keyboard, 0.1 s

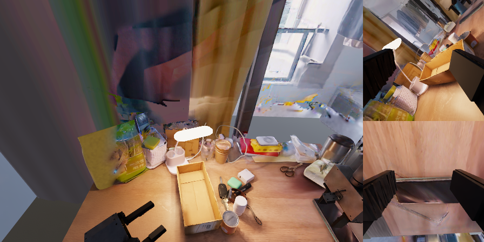R 518 600 313, 0 100 0, 10 0 99, 72. L -76 515 250, 78 -5 62, 40 79 -45, 72. Base. Camera 688, 0 57 82, 100 0 0

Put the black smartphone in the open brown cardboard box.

B 2 1 0.0
